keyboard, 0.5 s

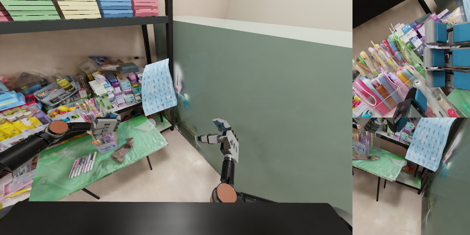R 169 517 404, -72 57 40, -67 -40 -63, 140, tips -102 -33 150, -162 -198 129, -134 -218 125, -104 -235 124. L -508 590 596, -65 -5 76, 75 12 65, 6, tips -99 74 130, -84 91 118, -54 98 107, -28 111 97. Base. Camera 837, 0 69 73, 100 -1 0

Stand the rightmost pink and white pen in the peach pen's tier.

L> f12 x1
